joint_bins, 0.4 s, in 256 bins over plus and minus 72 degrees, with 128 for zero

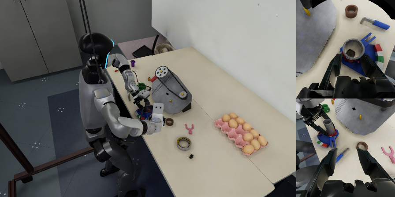R joints -15 -97 36 -14 66 -6 33, 246 -164 77, 39 72 -58, 87 -49 -1, 47. L joints -79 44 -90 -22 -85 24 33, 243 -24 20, 38 -57 -73, -85 -53 -4, 42. Camera -68 -805 863, 28 68 -67, 93 -38 0

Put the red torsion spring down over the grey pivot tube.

128 128 128 128 128 128 128 151 128 128 128 129 128 128 128 0
